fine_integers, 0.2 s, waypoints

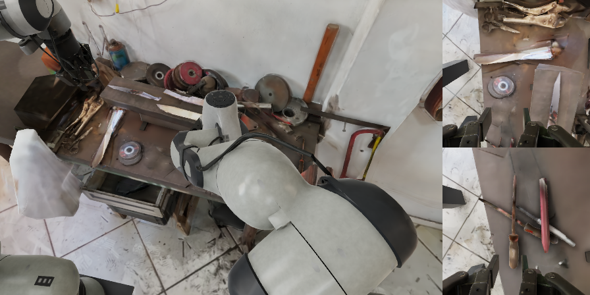R 453 55 94, 1 4 -100, 97 -26 0, 32. L 566 478 302, -1 -13 -99, 100 -5 0, 44. Camera 0 -55 957, 53 11 -84, 20 -98 0
45344,5474,9448,-24728,-18921,-444,3203,56563,47830,30183,22140,20962,-1489,4356

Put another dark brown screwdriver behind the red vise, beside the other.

45612,5968,4859,-24899,-18760,-537,3219,56575,47822,30189,22146,20971,-1572,4394
